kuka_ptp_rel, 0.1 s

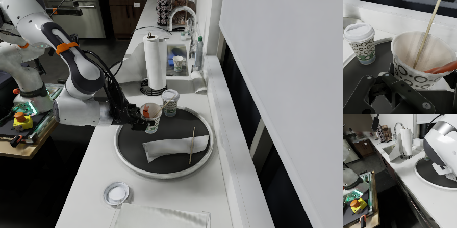R joints -34 29 2 -104 85 123 54, 694 -238 173, 74 51 -43, 56 -83 -3, 77. Camera 865 -895 755, -10 76 -64, 99 13 0

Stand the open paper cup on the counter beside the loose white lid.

PTP_REL {A1 -0.30, A2 -1.07, A3 -0.31, A4 -1.64, A5 2.27, A6 1.44, A7 -0.82}
GRIP(76.8)
